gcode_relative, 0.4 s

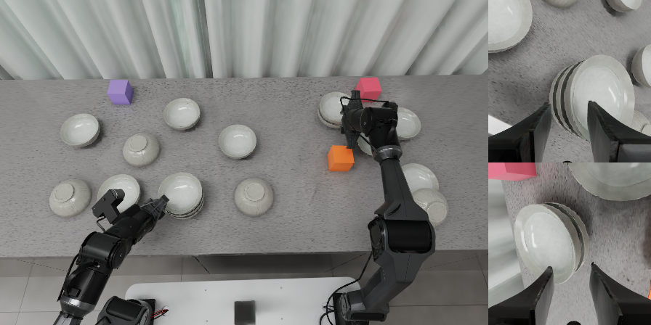R 497 -310 108, 55 -2 -84, -84 4 -55, 32. L 240 217 115, 63 -17 -76, 44 -73 52, 33. Camera 0 5 850, 44 -2 -90, -3 -100 0

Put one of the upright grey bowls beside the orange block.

T1 G91 G1 X8.4 Y-0.5 Z-17.4 A0.0 B0.5 C0.0 S32.5
T2 G91 G1 X-0.1 Y-0.2 Z0.3 A0.0 B0.0 C0.0 S32.3
